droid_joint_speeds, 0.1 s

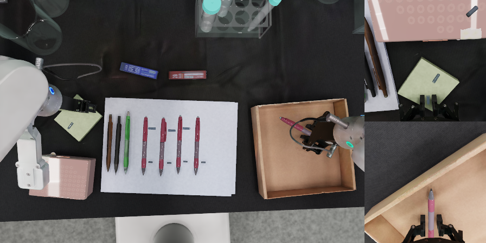R joints 93 47 -126 -79 -126 -47 -37, 438 -330 13, 0 0 -100, -84 55 0, 20. L joints -89 17 127 -47 34 -59 -25, 533 190 19, 0 0 -100, 17 98 0, 12. Camera 463 -31 594, 4 -2 -100, -7 -100 2

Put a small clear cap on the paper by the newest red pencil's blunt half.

[0.00, 0.00, 0.01, 0.00, 0.00, 0.00, 0.01, 1.00, 0.03, -0.03, 0.00, 0.04, 0.01, -0.01, 0.01, 1.00]
